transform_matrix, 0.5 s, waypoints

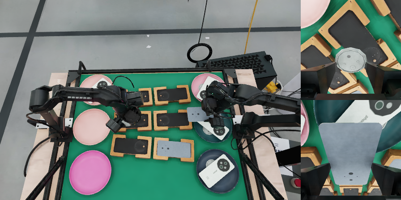R 64 -261 103, -1 42 -91, -100 -1 1, 73. L 36 117 104, -8 -12 -99, 77 -64 1, 53. Camera -274 -6 989, 42 1 -91, -1 -100 -2
right matrix: 0.007 -1.000 -0.009 0.064 -0.909 -0.010 0.416 -0.261 -0.416 0.006 -0.909 0.103; gripper: 0.073
left matrix: 0.630 0.772 -0.084 0.036 0.763 -0.635 -0.116 0.117 -0.143 0.009 -0.990 0.104; gripper: 0.053

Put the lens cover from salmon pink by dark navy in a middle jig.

right matrix: 0.008 -1.000 -0.009 0.064 -0.909 -0.011 0.416 -0.261 -0.416 0.005 -0.909 0.103; gripper: 0.032
left matrix: 0.158 0.987 -0.018 0.056 0.970 -0.159 -0.186 -0.014 -0.186 0.012 -0.982 0.078; gripper: 0.013
